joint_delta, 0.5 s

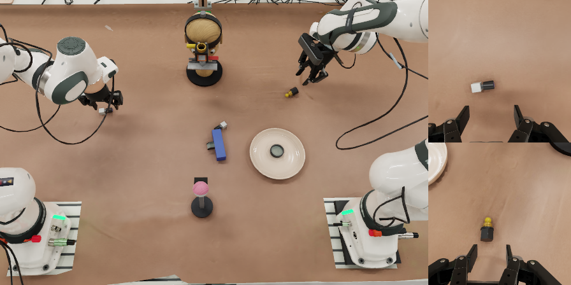R joints -23 26 31 -123 11 139 -113, 526 -383 68, -15 35 -93, 93 37 -1, 49. L joints 12 4 -34 -152 14 157 -37, 402 354 79, 8 4 -100, 1 -100 -3, 72. Camera -202 -9 1072, 42 -2 -91, -3 -100 1

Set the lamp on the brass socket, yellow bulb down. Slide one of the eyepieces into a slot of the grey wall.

R488469503459498526477499 L527534512530445462506499
